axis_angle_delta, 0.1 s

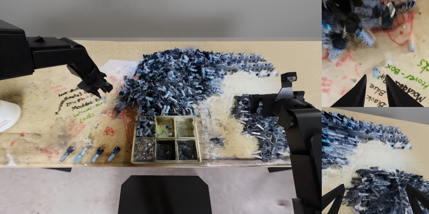R 511 -352 140, 82 -12 -56, -2 -98 18, 99. L 586 291 44, -5 -9 -99, -86 50 0, 30. Base. Camera 217 23 567, 50 1 -87, 1 -100 0

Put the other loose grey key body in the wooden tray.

right position: 0.0 0.0 0.0; rotation: 0.18 -0.95 -0.25 0.1
left position: 0.1 0.2 0.0; rotation: 0.36 -0.42 0.84 0.3; gripper: 3.2
base: 0.0 0.0 0.0
